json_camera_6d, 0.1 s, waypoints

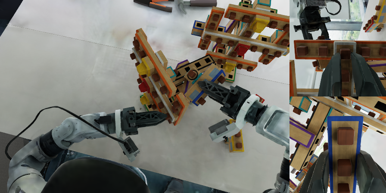R 137 -22 486, -68 -46 57, -51 -27 -82, 31. L 42 51 516, 99 -11 3, 2 37 93, 13. Camera 687, 0 -38 -92
{"right": {"position": [0.137, -0.022, 0.486], "rotation": [-0.534, 0.844, 0.052, -0.507, -0.270, -0.819], "gripper": 0.031}, "left": {"position": [0.042, 0.051, 0.516], "rotation": [0.113, 0.923, -0.369, 0.017, 0.369, 0.929], "gripper": 0.013}}

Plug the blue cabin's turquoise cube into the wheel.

{"right": {"position": [0.142, -0.013, 0.492], "rotation": [-0.394, 0.907, 0.152, -0.610, -0.134, -0.781], "gripper": 0.000}, "left": {"position": [0.042, 0.051, 0.516], "rotation": [0.111, 0.922, -0.371, 0.017, 0.372, 0.928], "gripper": 0.000}}
